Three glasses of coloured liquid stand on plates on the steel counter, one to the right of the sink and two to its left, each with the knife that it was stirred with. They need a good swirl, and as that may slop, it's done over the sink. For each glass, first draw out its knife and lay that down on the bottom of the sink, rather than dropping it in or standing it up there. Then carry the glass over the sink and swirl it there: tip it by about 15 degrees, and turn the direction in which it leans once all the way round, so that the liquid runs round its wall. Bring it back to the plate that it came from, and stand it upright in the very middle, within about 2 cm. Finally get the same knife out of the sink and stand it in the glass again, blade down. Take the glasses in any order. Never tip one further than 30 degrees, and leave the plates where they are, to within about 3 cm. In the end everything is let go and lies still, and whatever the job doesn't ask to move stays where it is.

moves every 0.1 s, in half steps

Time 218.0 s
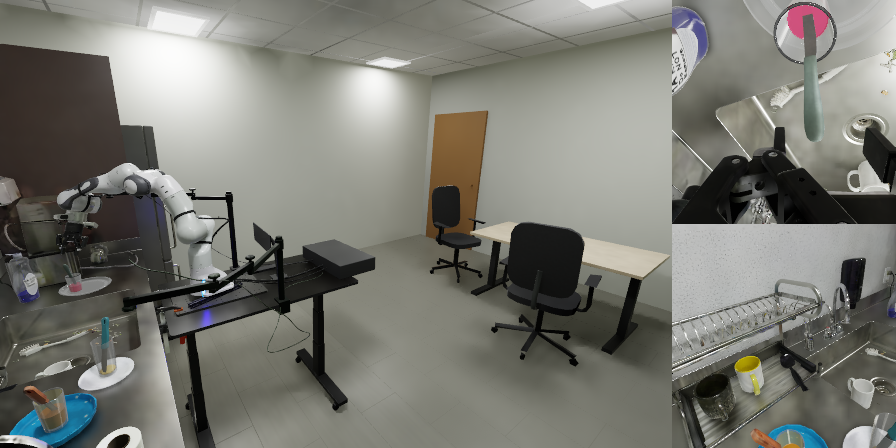C515 R148648637491593464598515513060e267551636

hold
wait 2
R496524494
R494544486500498502500
R489570478
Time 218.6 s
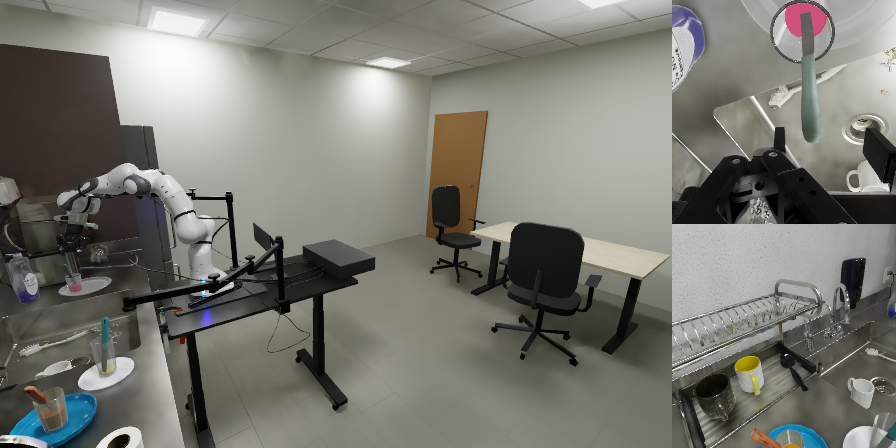C515 R149650636491593463598515513060e267551635

R485588472
R481584473
R481574477
R479554483
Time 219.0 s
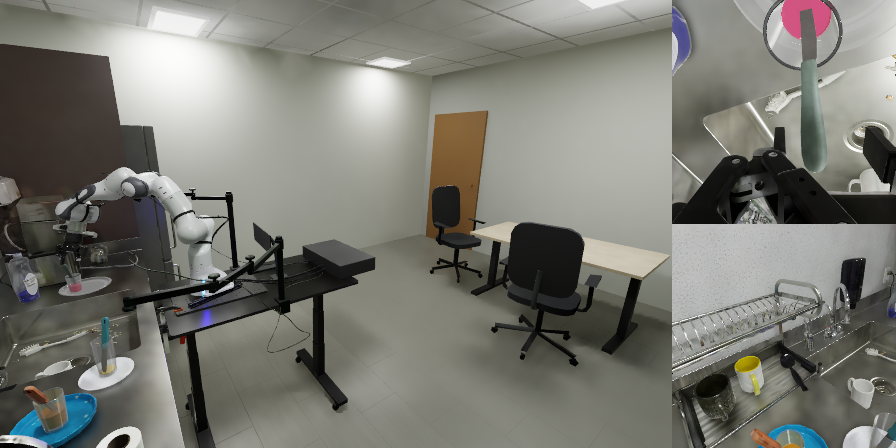C515 R149661632491593464598514513060e264554634

R482540489
R482524493498498502491
R484516497498498502491
R484510499500500502495
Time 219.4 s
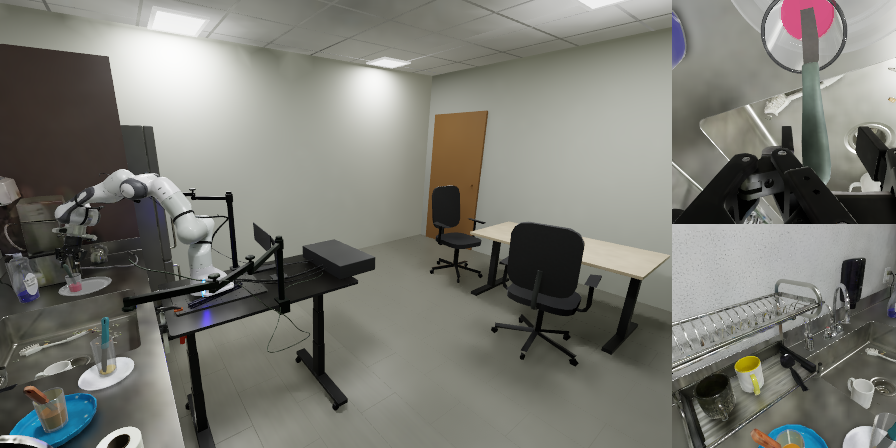C515 R149664631492593463598514513051e263556634

R482508499
R482508499
R482508499
R484508499
R486508500
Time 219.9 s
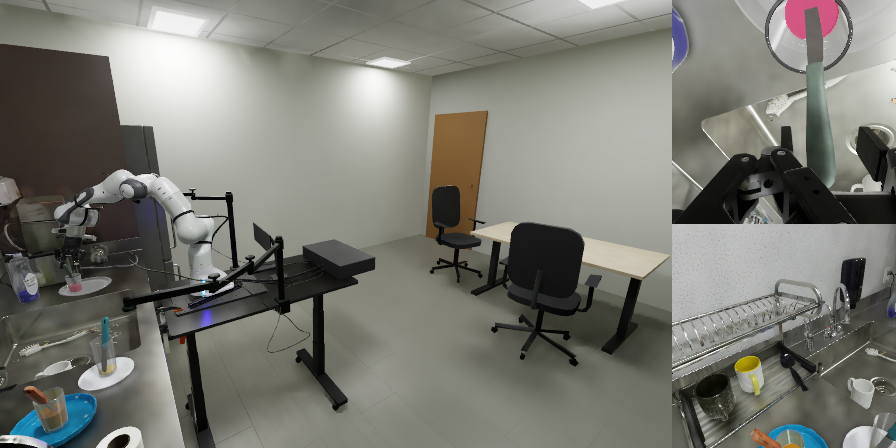C515 R148665631491593464598515514051e262556634

R488504502
R492502504
R496500504498500500460
R500498502498500500460
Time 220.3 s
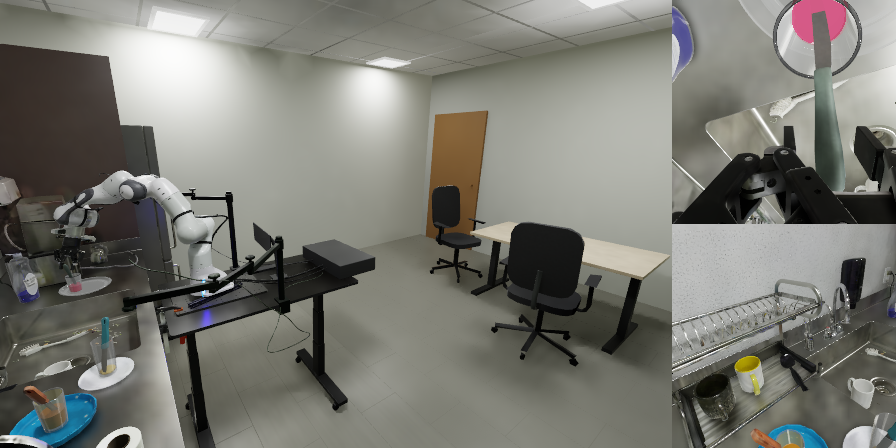C515 R146666631490593464598516513048e261557634

R502498500500500500460
R504498498500498500462
R504498496500498500472
R504498498500498500482
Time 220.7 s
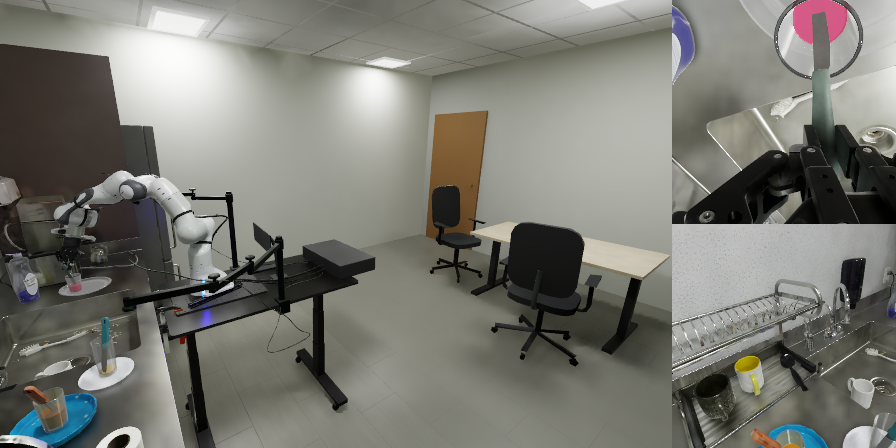C515 R146666631490592463598516513019e261557635

R504498498500498500482
R504498498500498500482
R504498498
R504498500
R504498500
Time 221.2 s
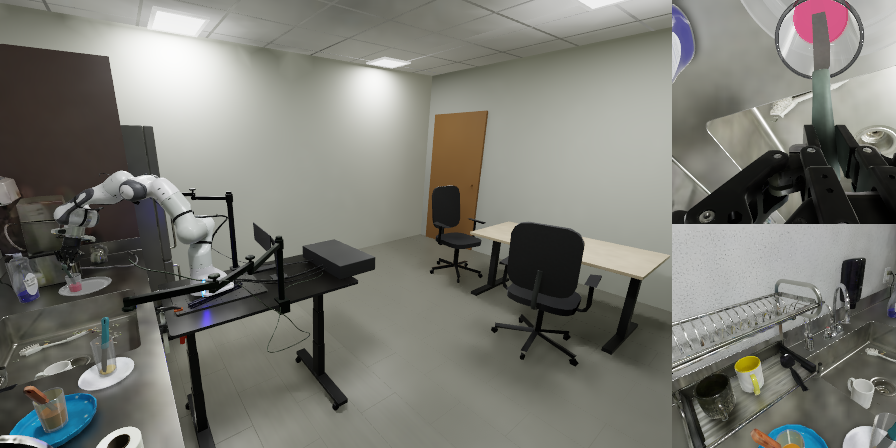C515 R146666631490592463598516514019e261557635

R504498500
R506480496
R510462492
R513418484
R519382477
R525352473
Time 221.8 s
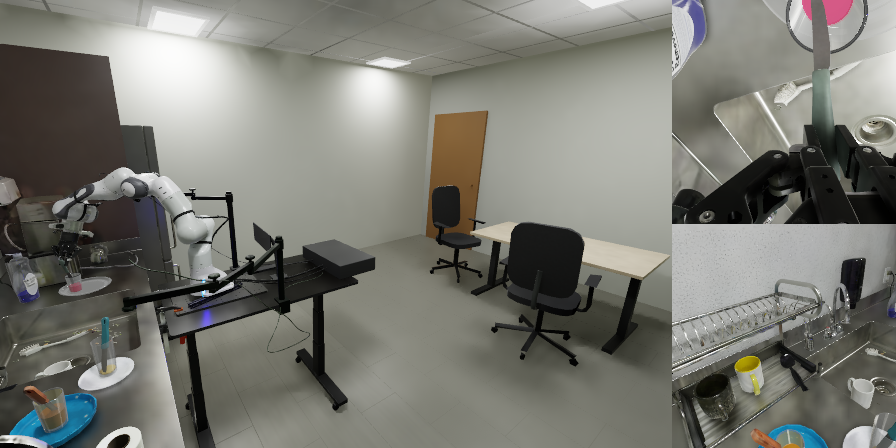C515 R146655628489592462597518515019e264554634

R529336473502504496490
R537376467506510496490
R543422463510516494490
R560502442518530493490
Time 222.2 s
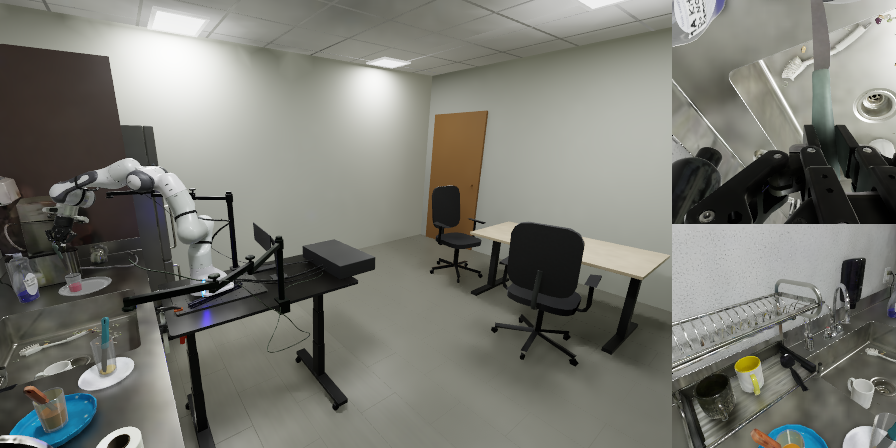C515 R148636622488592463598518512019e273546632

R576562425524542491490
R585604421532554491490
R593620421536564491490
R596620433540570491490
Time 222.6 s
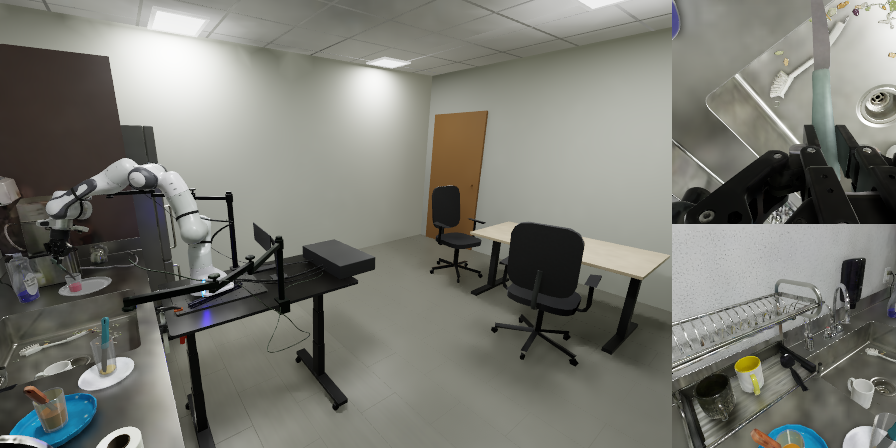C515 R156648610487597477599512493018e277542625

R592614445540574491490
R585608455538576489490
R577604461536578487490
R565608466535578483490
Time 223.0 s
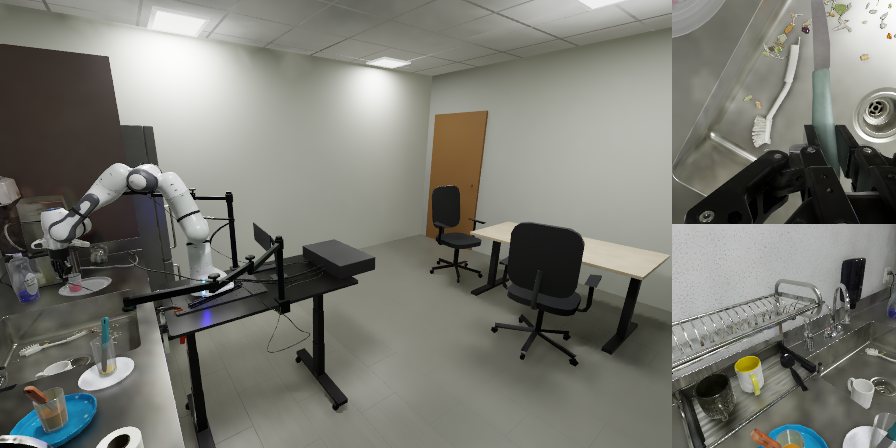C515 R173668597494600503590507456018e279544613

R559614468535580479490
R557616472535580475490
R551614472535580471490
R547614472533580469490
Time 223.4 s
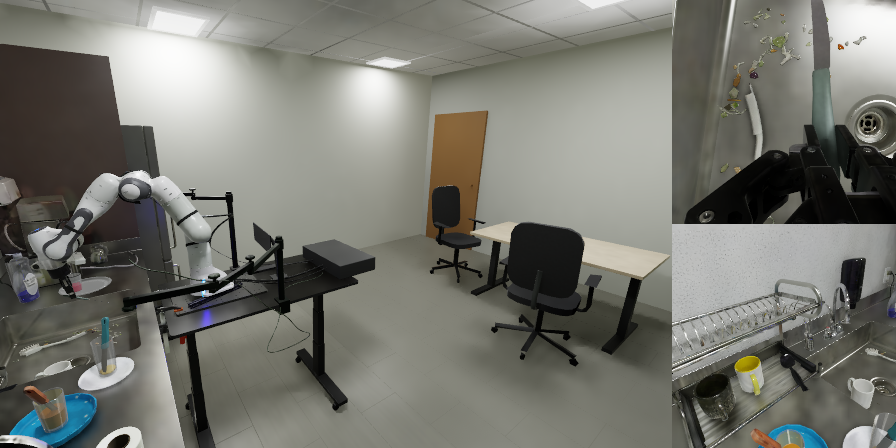C515 R186685591513598516567503426018e273552603

R545616470527580467490
R547622468523580465490
R551626466519578463490
R559630466515576461490
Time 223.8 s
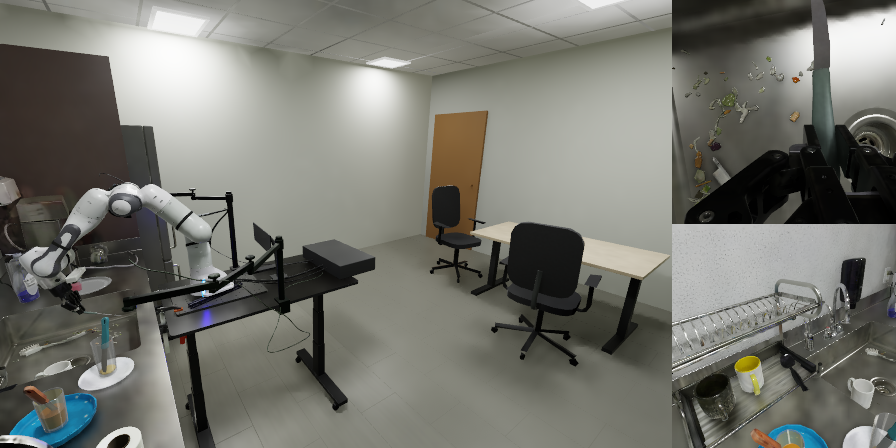C515 R197703586538591516534502406018e264567596

R563634466509574462490
R567640470505572462490
R571644474503570464490
R565638480501560468490
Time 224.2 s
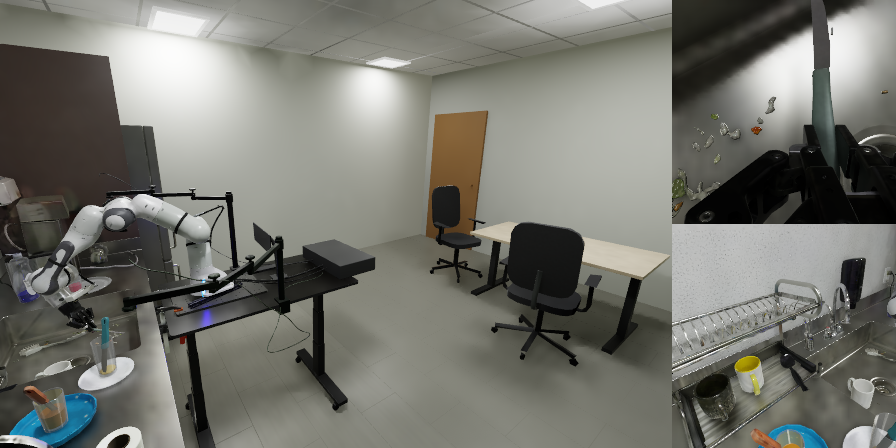C515 R210724582557582500501499400018e255583596

R558630486501552472490
R534606489501536482490
R512586492502524490490
R494562492504514496490
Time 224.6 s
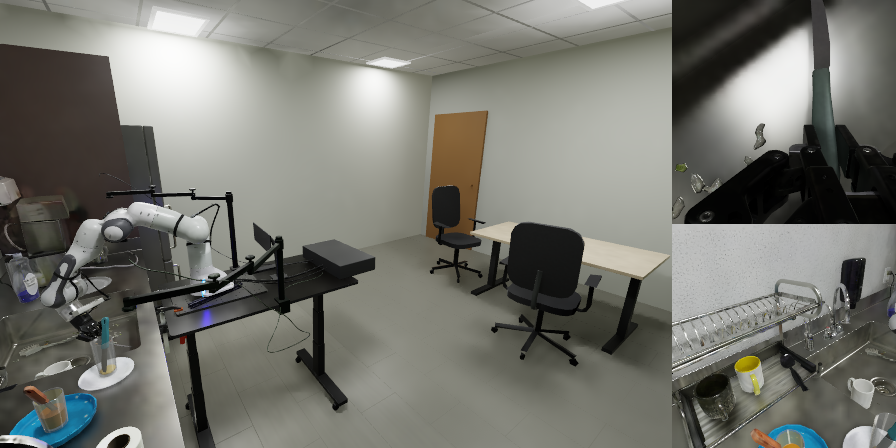C515 R218740581564576489485498401018e250595599

R488548490504510498490
R486532492504508500490
R488520494504506500490
R490512498504506500490
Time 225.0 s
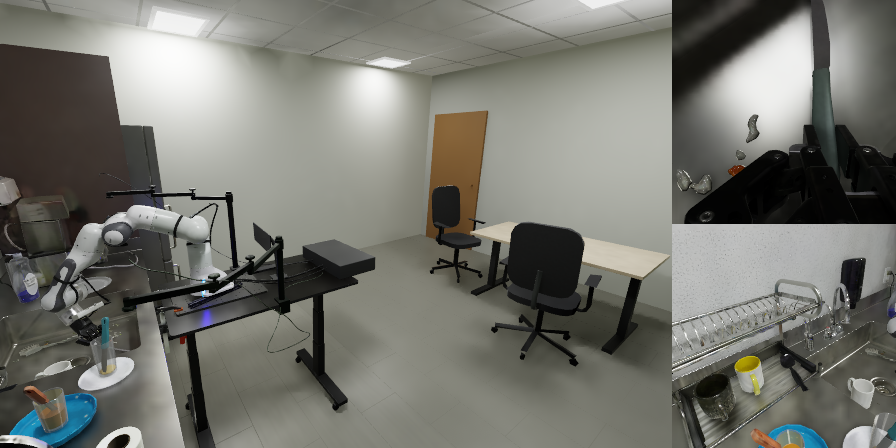C515 R217744580564576488484498401018e249600599

R492508498504506498490
R494508500504506498490
R496508500504506498490
R500506502504506498490
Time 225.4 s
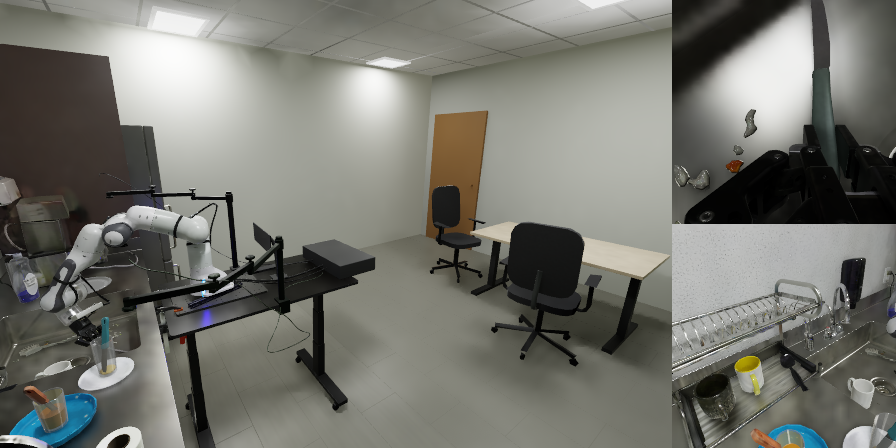C515 R216744580564576488483499402018e249601599

hold
hold
hold
hold
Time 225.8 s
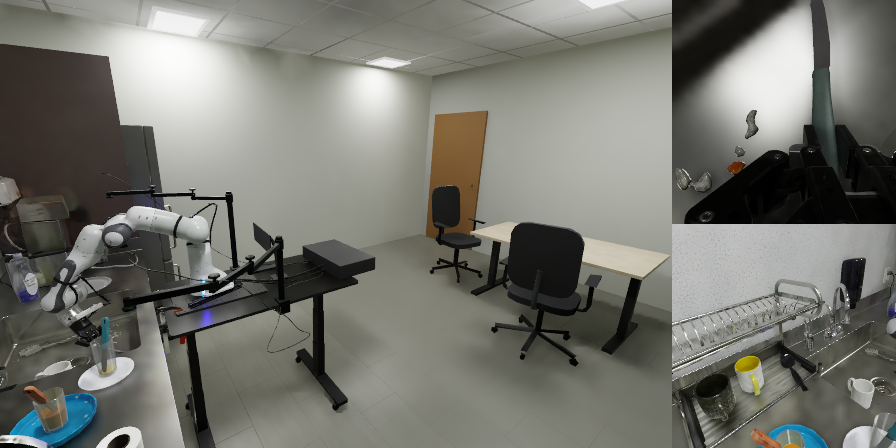C515 R216745580564576488481500402018e249601600

hold
hold
hold
R500498500500500500528
R500498500500500500528
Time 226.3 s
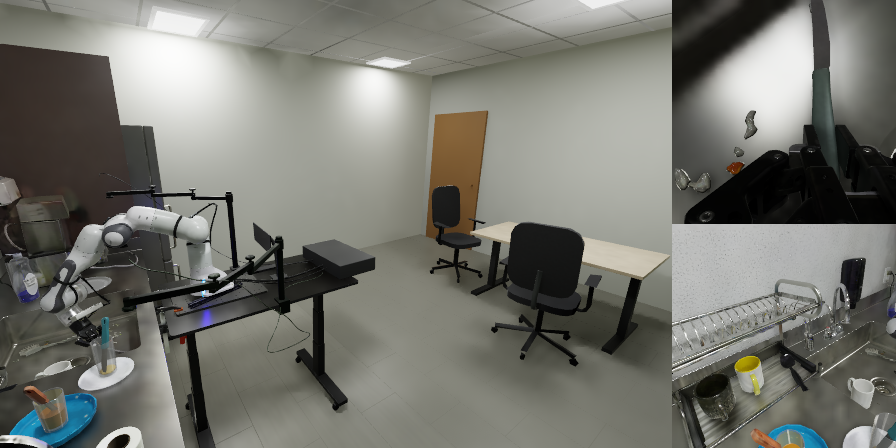C515 R216745580564576488481500402023e249601600

R500498500500500500528
R500500500500500500518
R500500500500500500509
hold
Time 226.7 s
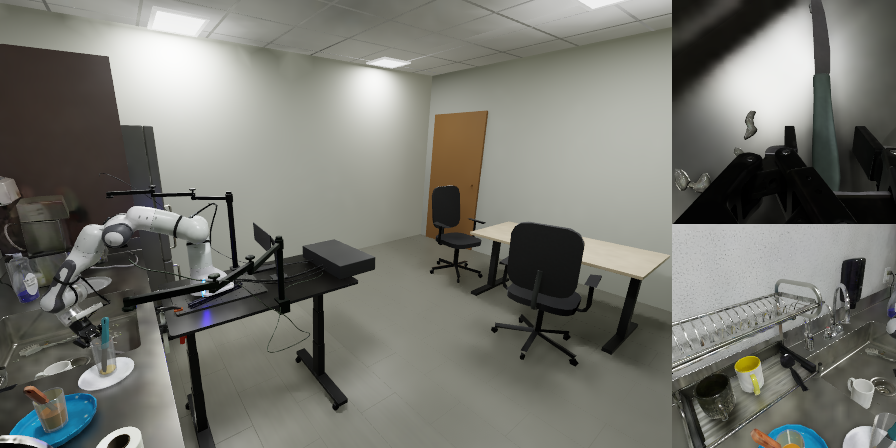C515 R216745580564576488481500402046e249601600

hold
hold
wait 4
R490472502
R480444505
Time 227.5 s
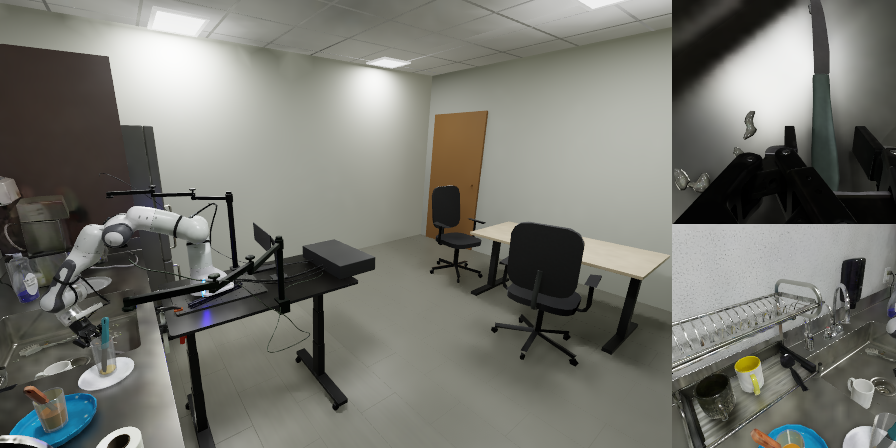C515 R216744580564575487481500402046e249600600

R455398524502500508500
R433358546505498518500
R418336573507498528540
R419326593509498534540
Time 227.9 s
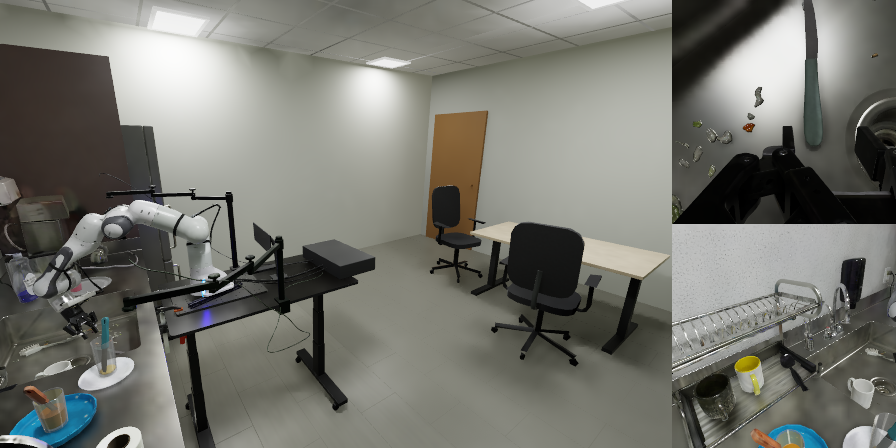C515 R205730583559580487480499402049e250592601

R423332607511496540539
R424344613512494546529
R426358615512494550520
R424366613514492552511
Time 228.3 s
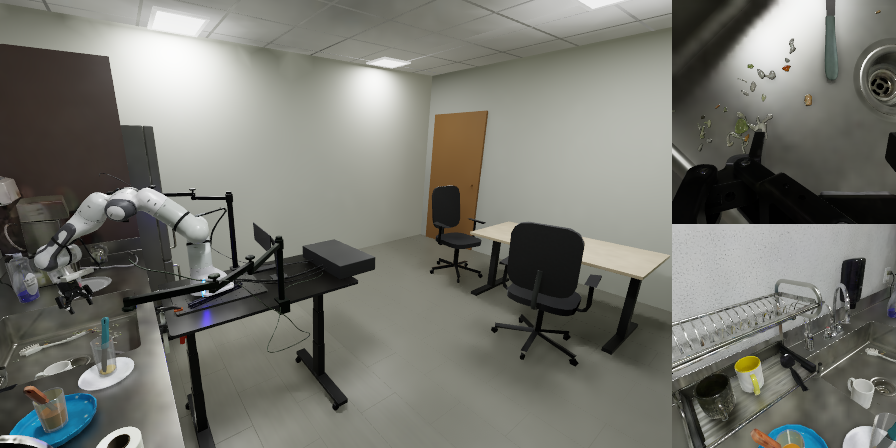C515 R186703600538592490478499403087e257570606

R422372615514492552500
R418376613514492552500
R410382617512492548500
R404386619511492544500
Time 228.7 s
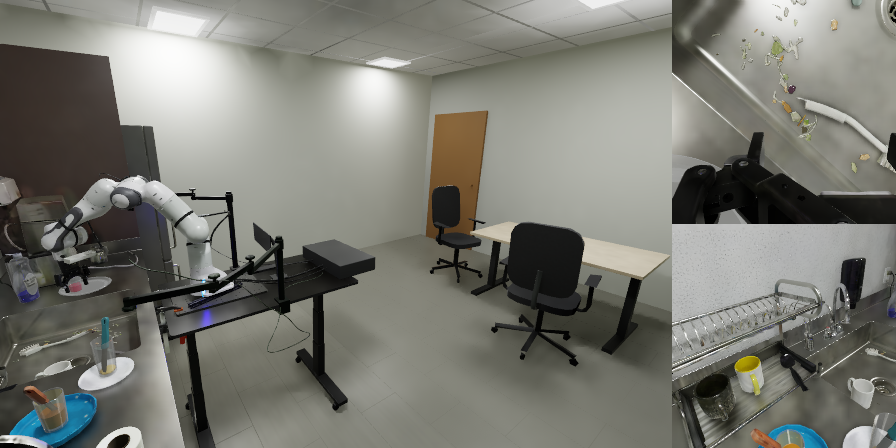C515 R170685617514599496477499403088e263559611

R394396624511492536500
R384406628509492528500
R374430624507490518500
R366454623506490510500
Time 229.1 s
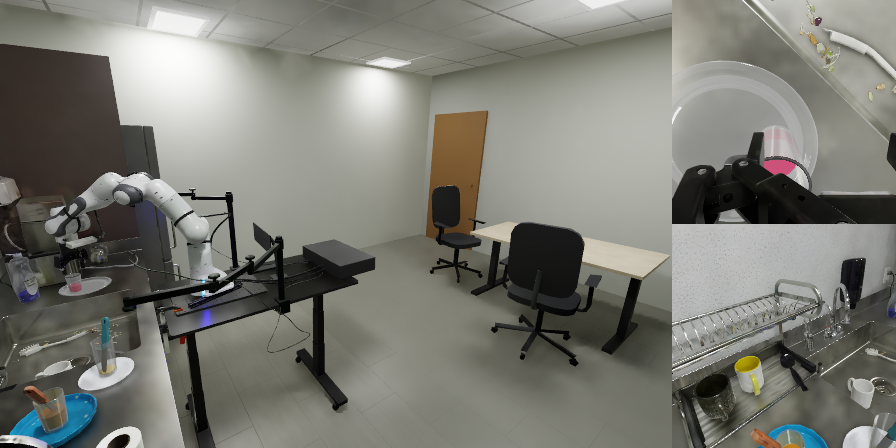C515 R156671632501600497477497403088e263556617

R391498592506490504500
R414534561506490500500
R445544524506490500500
R462536501504490500500
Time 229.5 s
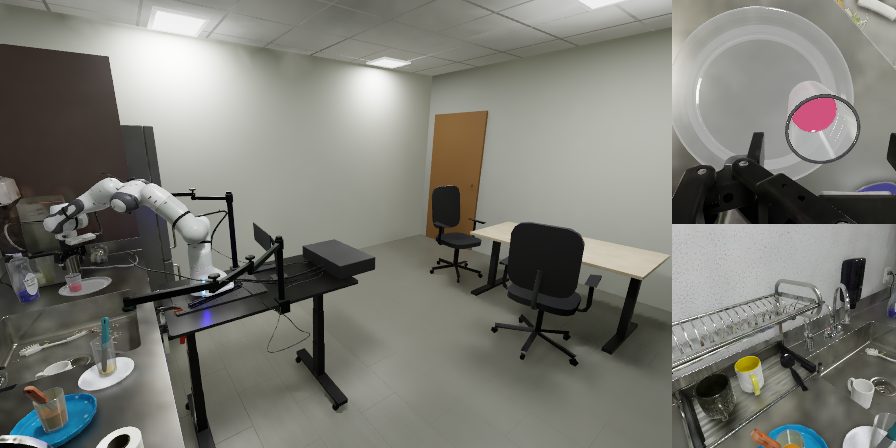C515 R144671646500600499478499403088e255566622

R476516493502492500500
R482502493502492500500
R488496496500494500500
R490496500
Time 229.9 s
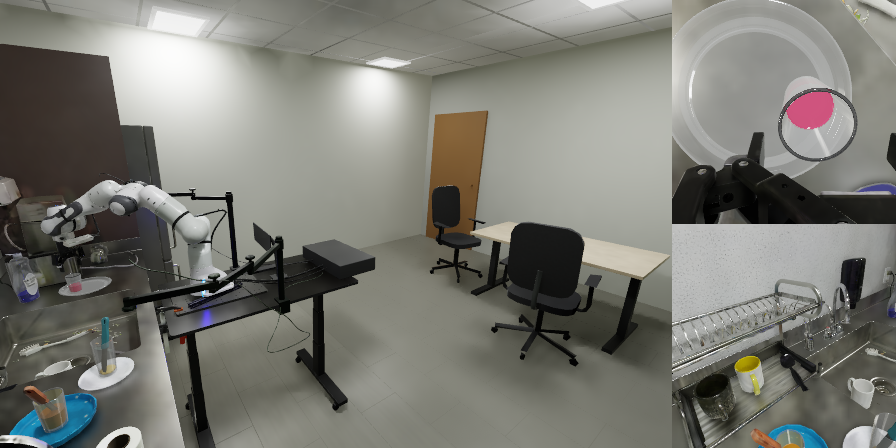C515 R142672644500600500479500402088e254569622

R492500502
R496504502
R498506502
R500504500
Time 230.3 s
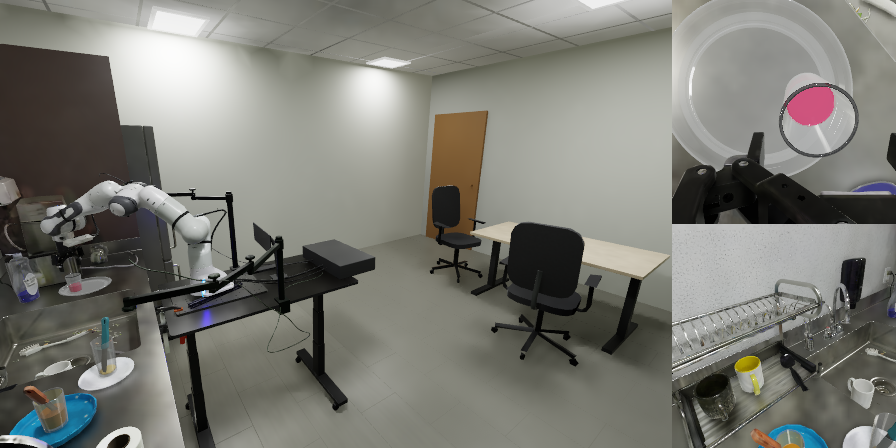C515 R141672645500600500481500402088e253569622

hold
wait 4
R504528500
R506556498
R504576498
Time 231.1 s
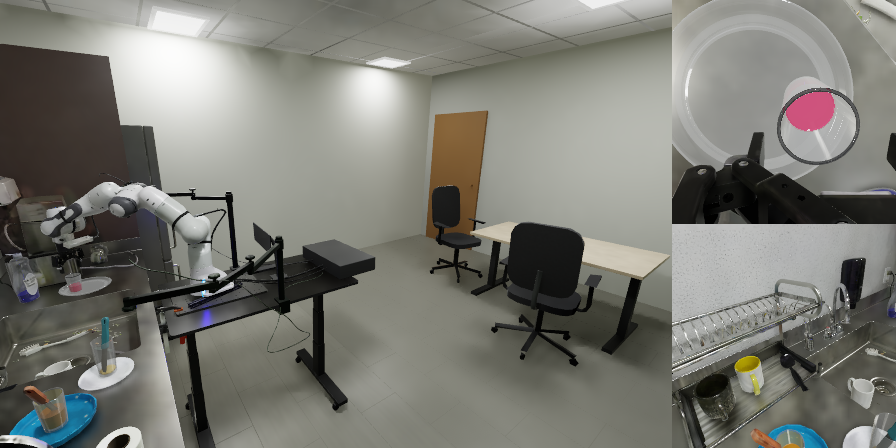C515 R142676644502600500481500402088e252571622

R500586500
R496574502
R494556502500500506500
R492532500500500508500
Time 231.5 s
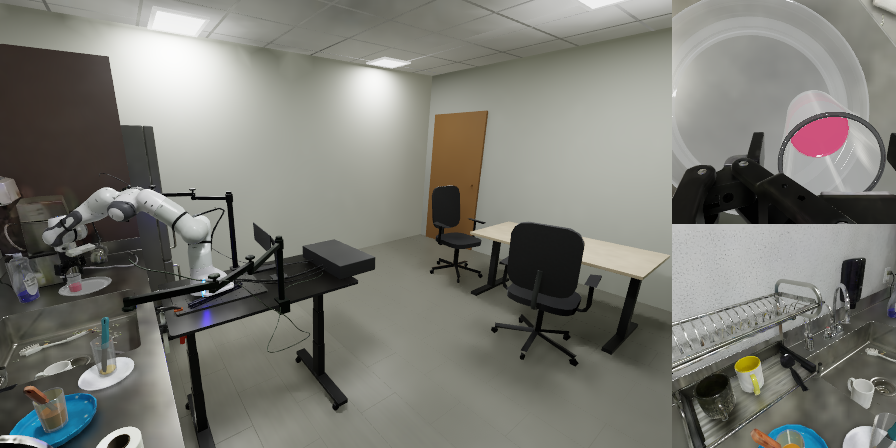C515 R143687645503600501482501402088e250575622

R490514500498502508500
R492504498498502506493
R494500498498502506493
R494500498498502506495
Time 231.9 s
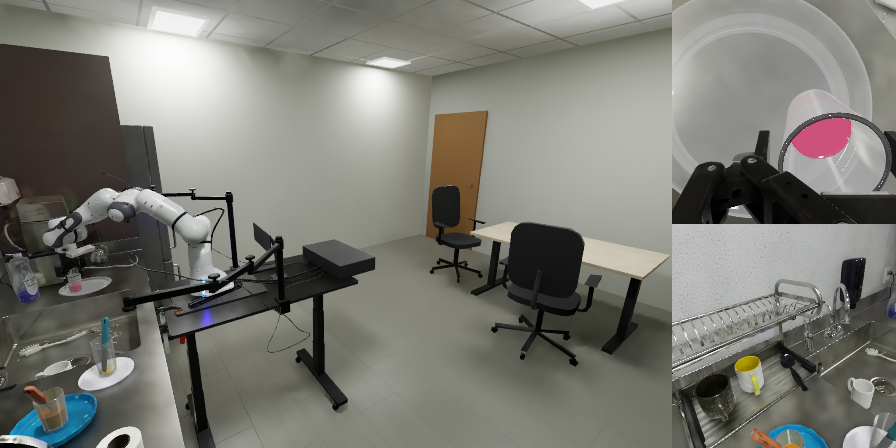C515 R142687645502600501482501402081e250576622

R494500498498502506500
hold
hold
R504502500
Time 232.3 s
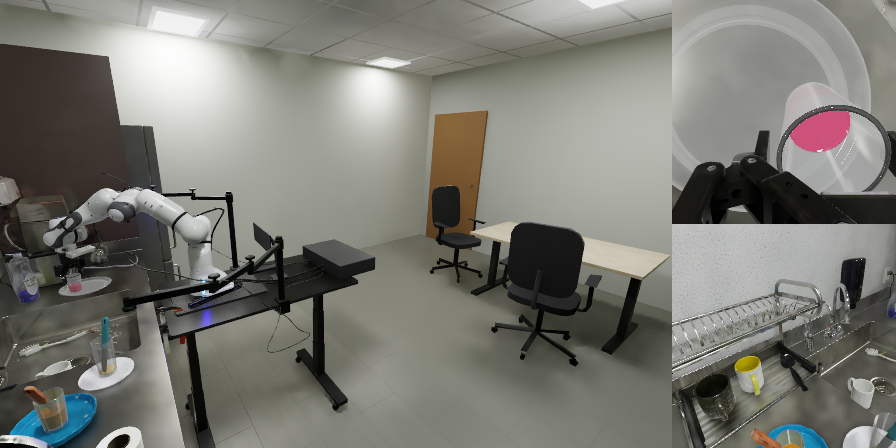C515 R141688645500600500481500402081e250576622

R506500498
R504498498
R504496496
R504494496500500500460
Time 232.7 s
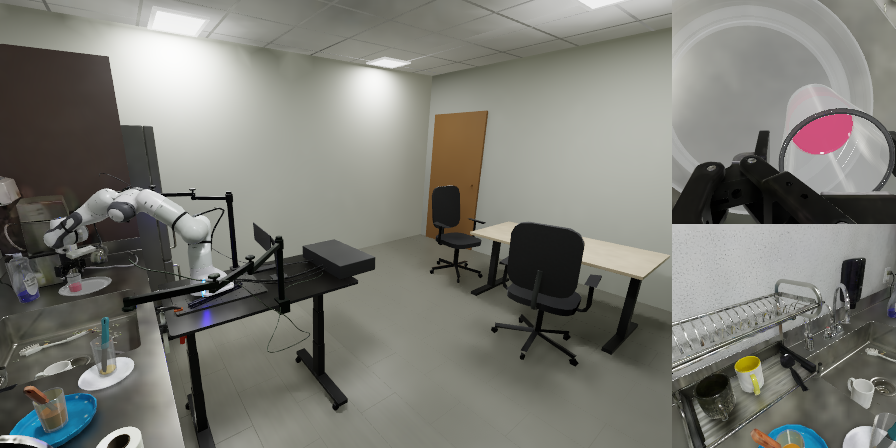C515 R141688645500600500481500402079e250576622

R504494496500500500460
R502496498500500500460
R502498500500500500460
R500498502500500500460
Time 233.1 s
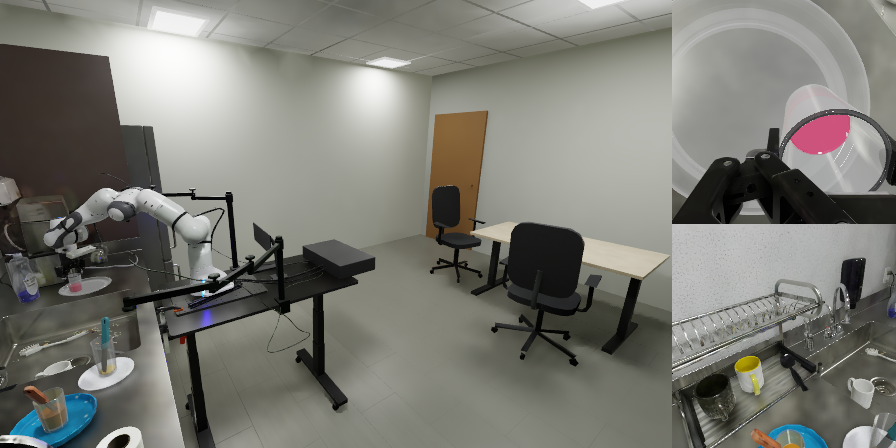C515 R141688644500600500481500402068e250575622

R500498502500500500460
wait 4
R498482502
R498466502
R500438500
R504416500
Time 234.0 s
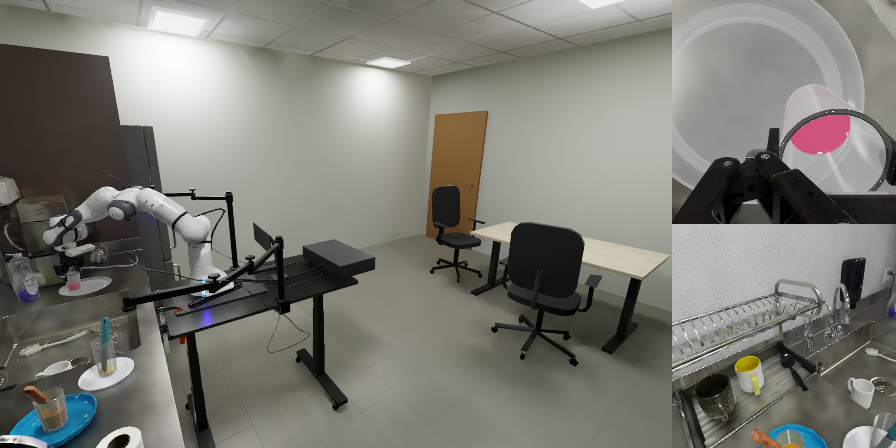C515 R140684644498600499481499402068e251573622

R525420473
R546434446504500494490
R573460406504500494490
R592482377506500492490
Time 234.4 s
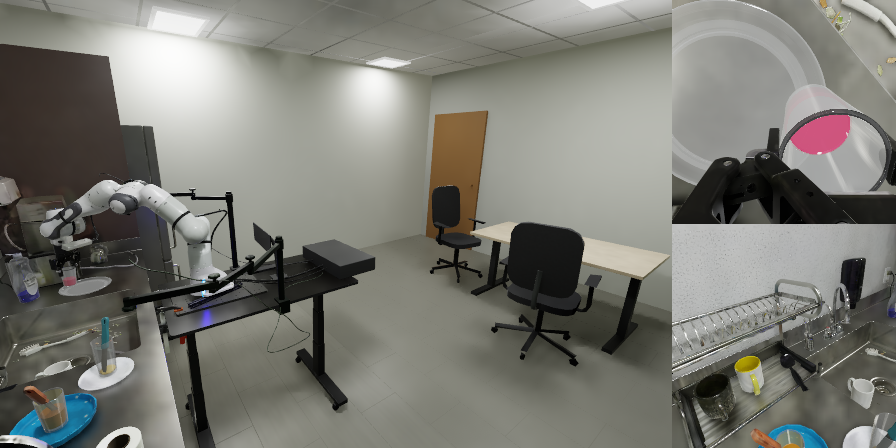C515 R144675634498600497482497402068e256565618

R601496363506502494490
R603502362508504498490
R602504367508504500490
R600504373508504500490
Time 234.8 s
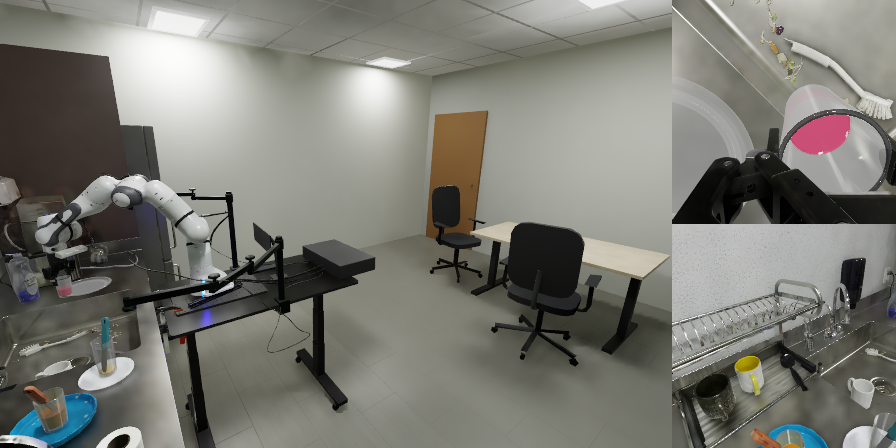C515 R159677609501600498483498401068e265557609

R596504375506504502490
R590504377506504502490
R575500397506506502490
R559498416504506502490
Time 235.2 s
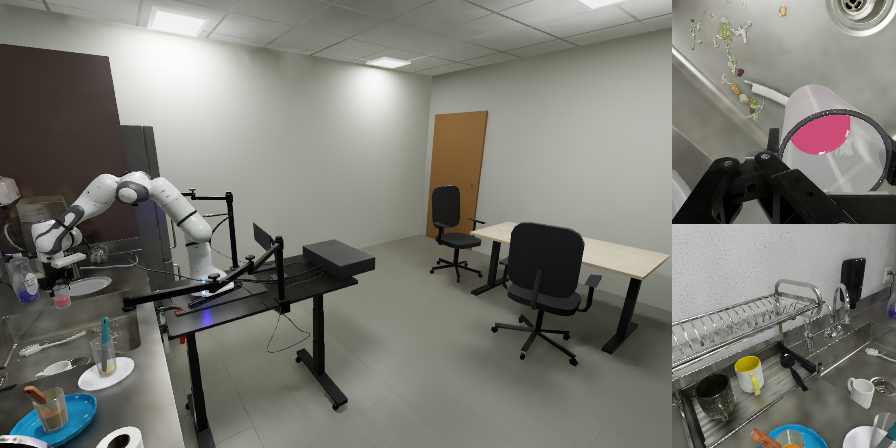C515 R172679591501600498483499401068e272552603

R531492455504506504490
R510490488504504504490
R494488508504504504490
R488488514504504504490
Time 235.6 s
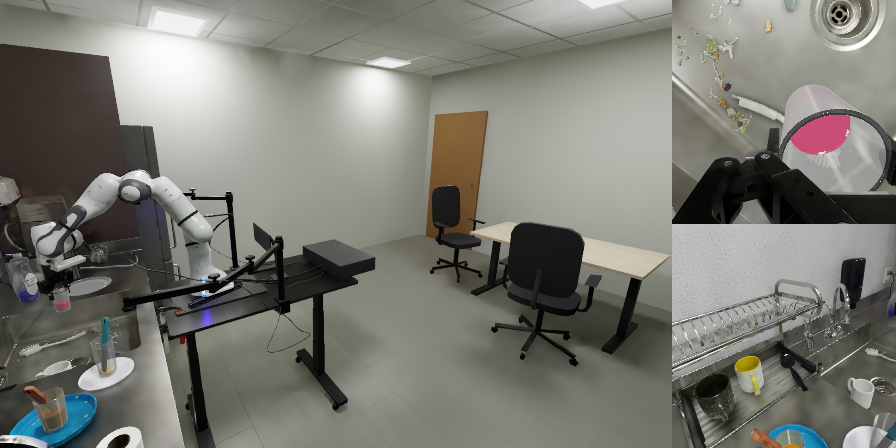C515 R177679583501600498483498401068e276550601

R486488512504504502490
R486488510504504502490
R486490508
R490492504
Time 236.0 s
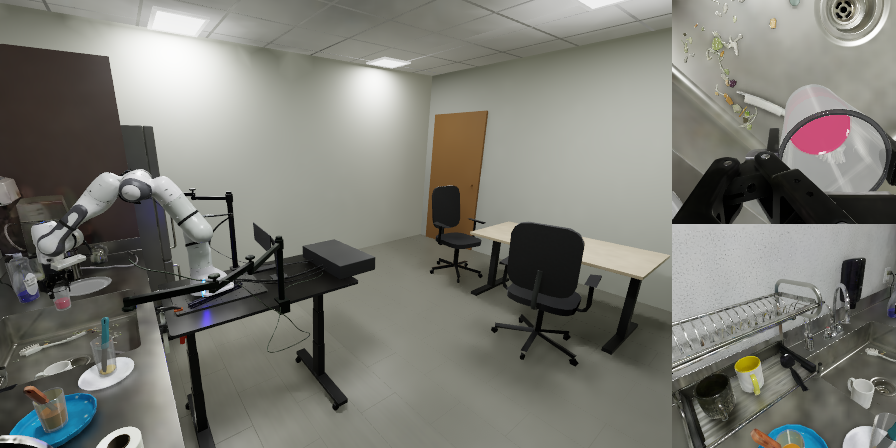C515 R176678585500600500482500402068e276550602

R492496500
R494500496
R496502496
R496502496
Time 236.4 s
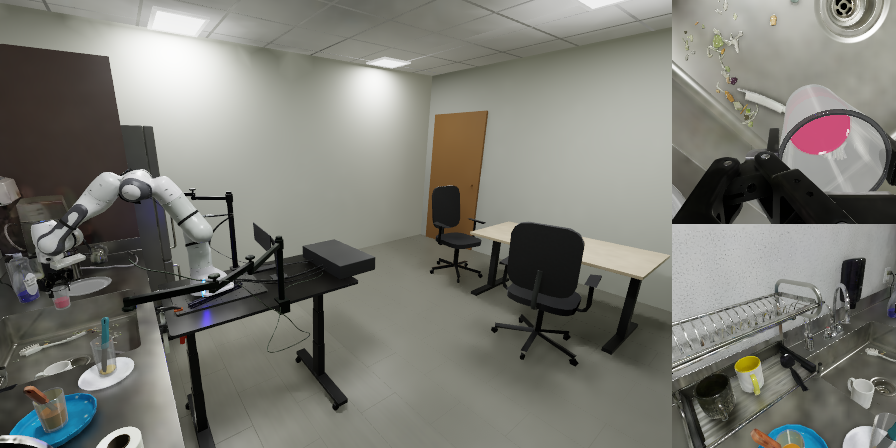C515 R176677585499600500481500402068e276550602

R498504498
R498504498
R500504500
R500504500
R500504500
hold
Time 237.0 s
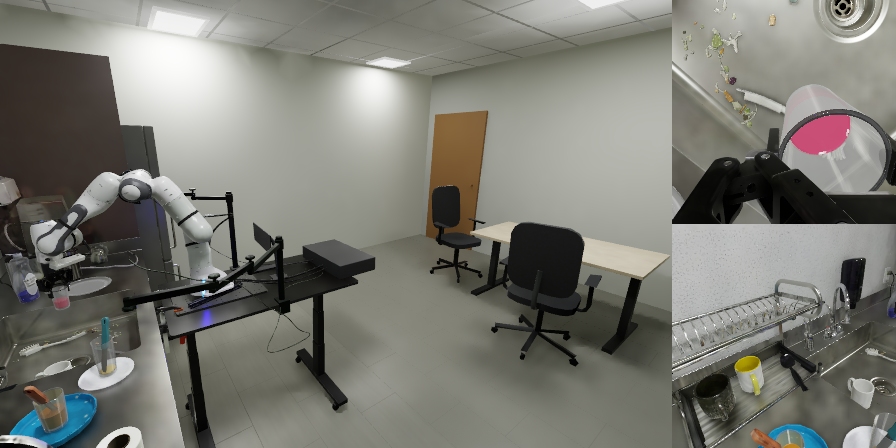C515 R175678585500600500481500402068e276550602

hold
hold
hold
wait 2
R473496479489500516490
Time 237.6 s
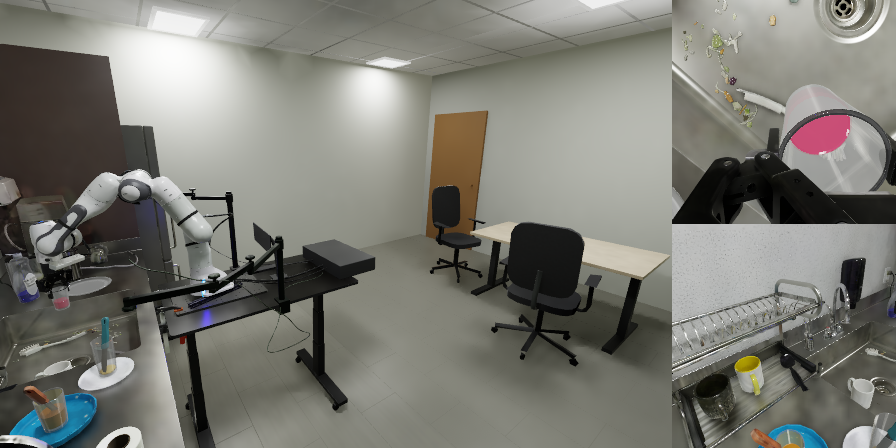C515 R175678585500600500481500402068e275550602

R447494458475500531490
R423488461478500547490
R415486479484500555490
R441492526509500542490
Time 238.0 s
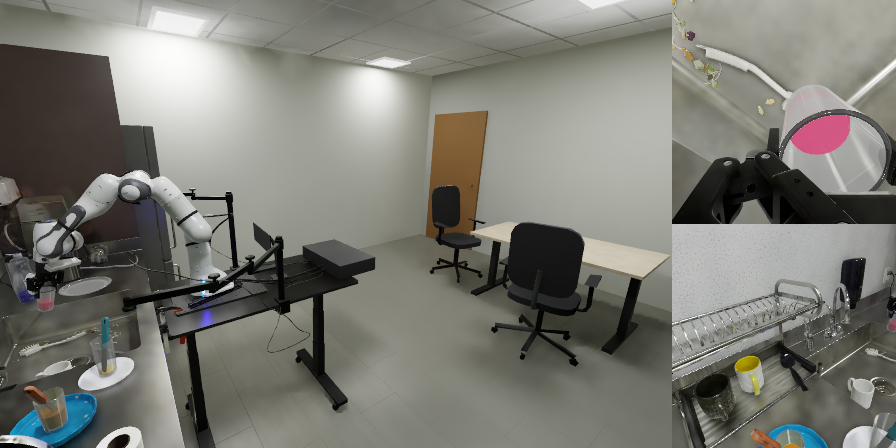C515 R163676580480598492482488402068e275551602

R468498559529502529490
R499500582542504511490
R515498586548506502490
R539498577546506486490
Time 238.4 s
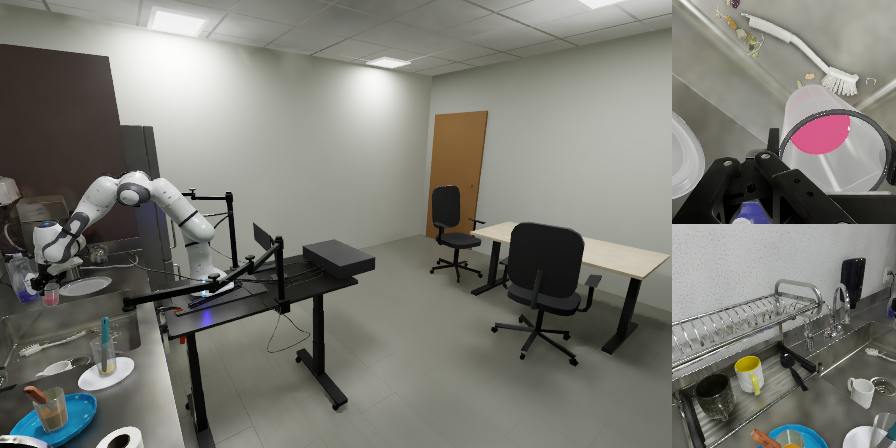C515 R162676590476596511480506402068e276552596

R554496572541506477490
R566494558533506467490
R570490546527506461490
R575490524513506456490
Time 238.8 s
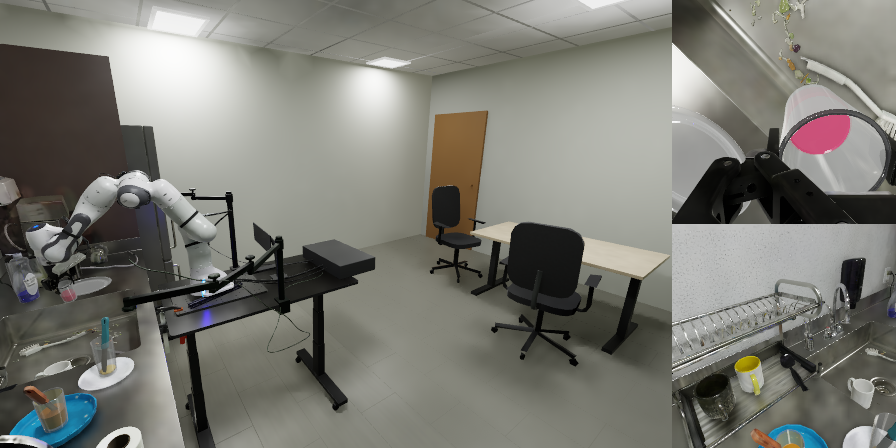C515 R174677599495596527480526406068e278553593

R576490505504506454490
R571492482489504456490
R569498458477504457490
R556502436463504463490
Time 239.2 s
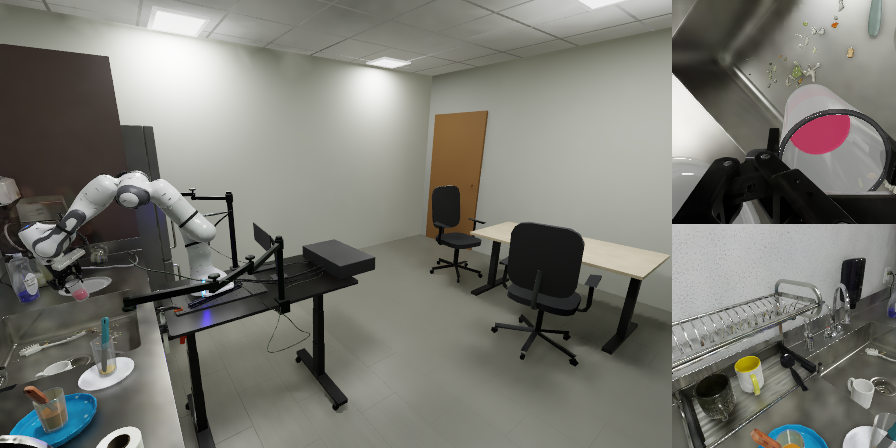C515 R185675597519595525482528406068e277553594

R547500422453502470490
R527500411447502482490
R515498405444504490490
R495494404442504502490
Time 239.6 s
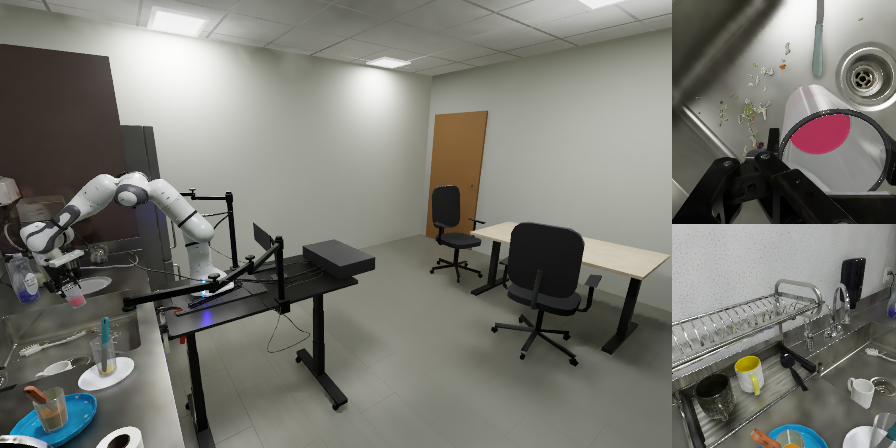C515 R189677585529596502481508402068e274554598

R481488405442504512490
R459486415449504528490
R444488428455504540490
R434490448468506547490
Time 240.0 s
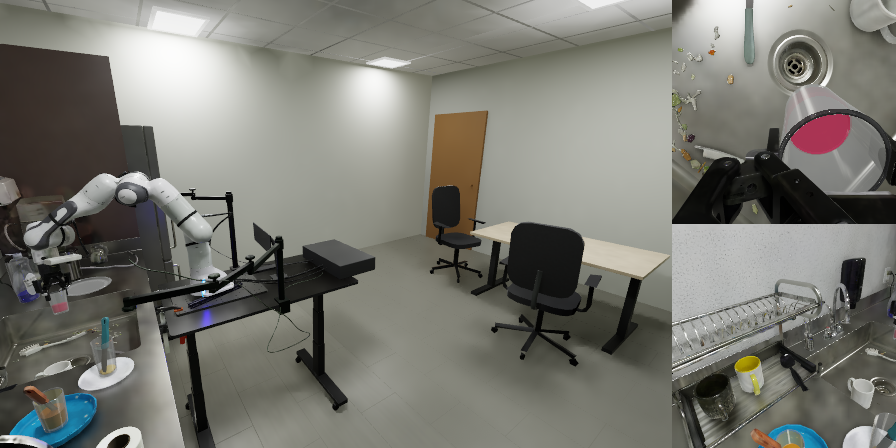C515 R181677573517596479479483404068e273553601

R433492466476506551490
R432492492490506554490
R432492512500506554490
R439492538514506552490
